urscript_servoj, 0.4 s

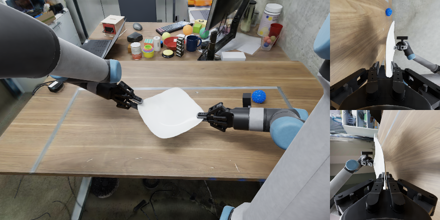R joints -210 -76 138 -122 -20 -34, 467 -97 118, 32 90 -29, -7 -29 -96, 6. L joints -181 -55 96 -84 -156 50, 532 146 124, -32 -91 -28, -10 -26 96, 32. Camera 18 19 626, 69 3 -72, 2 -100 -2
servoj([-3.6660, -1.3203, 2.4131, -2.1250, -0.3488, -0.5938]) # right
rq_move(237) # right
servoj([-3.1672, -0.9574, 1.6757, -1.4670, -2.7213, 0.8728]) # left
rq_move(160) # left

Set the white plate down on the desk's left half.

rq_move(255) # right
servoj([-3.1914, -0.9661, 1.7097, -1.5261, -2.7335, 0.8327]) # left
rq_move(230) # left
